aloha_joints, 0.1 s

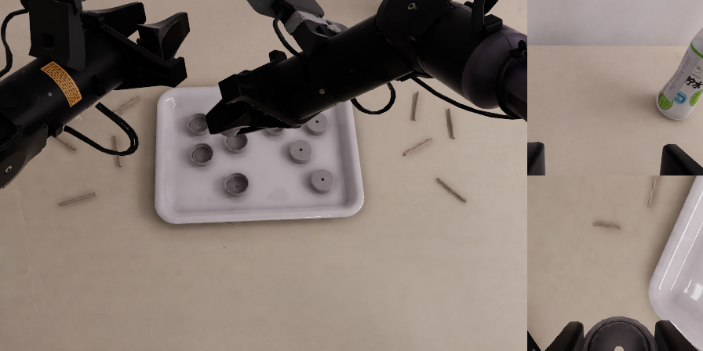R joints 29 115 -78 58 56 -31, 314 33 165, -7 74 -67, 40 -59 -70, 29. L joints -27 86 -42 15 -21 -28, 390 109 222, 81 -49 -31, -41 -87 28, 52. Camera 6 -1 696, 42 -1 -91, 4 -100 3
[-0.467, 1.499, -0.742, 0.263, -0.369, -0.490, 0.52, 0.499, 2.003, -1.367, 1.016, 0.972, -0.543, 0.29]

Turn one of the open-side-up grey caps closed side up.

[-0.446, 1.396, -0.622, 0.317, -0.528, -0.586, 0.52, 0.478, 1.935, -1.399, 1.125, 1.005, -0.371, 0.19]
